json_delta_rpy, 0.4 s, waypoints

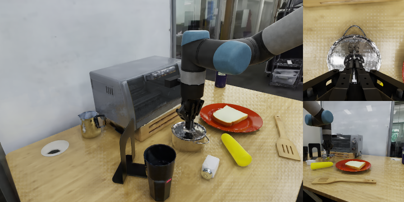R 498 39 85, -1 0 -100, 2 -100 0, 3. Camera 168 490 423, 69 -59 -41, -65 -76 -2

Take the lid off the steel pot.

{"arm": {"position": {"x": -9.6, "y": 2.1, "z": 44.1}, "rotation": {"roll": 0.1, "pitch": 0.0, "yaw": -8.7}, "grip": 0.00}}
